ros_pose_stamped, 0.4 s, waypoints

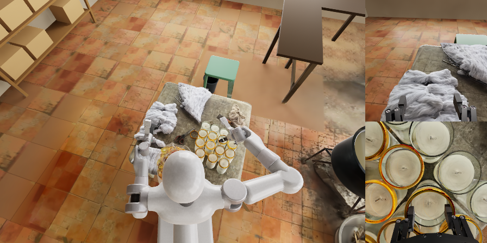R 433 -292 192, 30 15 -94, 43 -90 -1, 45. L 567 216 242, 96 -15 -24, -15 -99 2, 71. Camera -113 5 1454, 49 0 -87, -2 -100 -1
right_pose: {position: {x: 0.4330, y: -0.2918, z: 0.1920}, orientation: {x: -0.961, y: -0.215, z: -0.166, w: 0.043}}
right_gripper: {position: 0.0451}
left_pose: {position: {x: 0.5666, y: 0.2157, z: 0.2421}, orientation: {x: 0.787, y: -0.055, z: 0.613, w: 0.054}}
left_gripper: {position: 0.0706}

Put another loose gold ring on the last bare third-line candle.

right_pose: {position: {x: 0.4330, y: -0.2918, z: 0.1820}, orientation: {x: -0.962, y: -0.215, z: -0.160, w: 0.042}}
right_gripper: {position: 0.0545}
